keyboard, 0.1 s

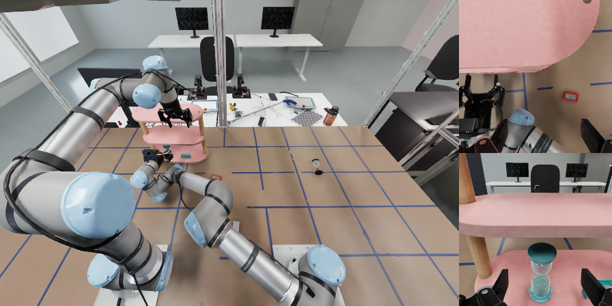R -416 788 750, 6 31 95, 100 0 -6, 88. L -246 536 678, 6 99 13, 100 -5 -7, 88. Camera 917, 0 73 68, 100 0 0

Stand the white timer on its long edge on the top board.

R> r3 s4 x1
